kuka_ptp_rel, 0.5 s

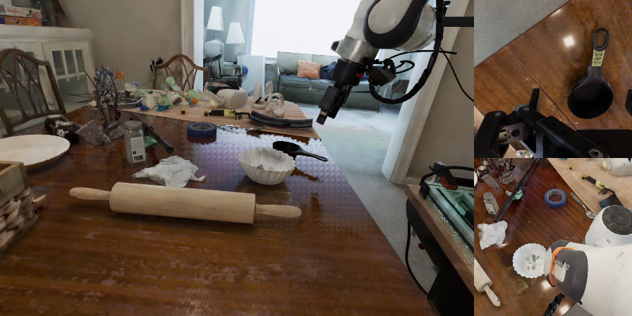R joints -13 -7 -24 -156 3 163 -17, 368 -268 132, 20 -9 -98, 41 91 0, 87. Camera 464 515 332, 17 -90 -41, -97 -22 7

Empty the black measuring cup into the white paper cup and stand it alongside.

PTP_REL {A1 0.04, A2 0.07, A3 -0.02, A4 0.08, A5 0.11, A6 0.01, A7 -0.08}
